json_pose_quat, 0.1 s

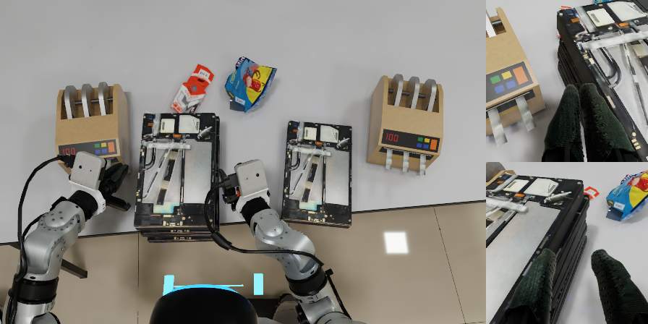R 340 3 151, 85 40 -36, 37 -92 -14, 29. L 341 217 163, 79 -35 -51, -38 -92 4, 0. Camera 13 -7 944, 40 -2 -92, -2 -100 1
{"right": {"position": [0.340, 0.003, 0.151], "rotation": [0.166, -0.815, -0.116, -0.543], "gripper": 0.029}, "left": {"position": [0.341, 0.217, 0.163], "rotation": [0.114, 0.856, -0.157, 0.480], "gripper": 0.000}}

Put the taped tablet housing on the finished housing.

{"right": {"position": [0.352, 0.005, 0.128], "rotation": [0.180, -0.825, -0.114, -0.524], "gripper": 0.028}, "left": {"position": [0.349, 0.206, 0.133], "rotation": [0.102, 0.875, -0.148, 0.449]}}
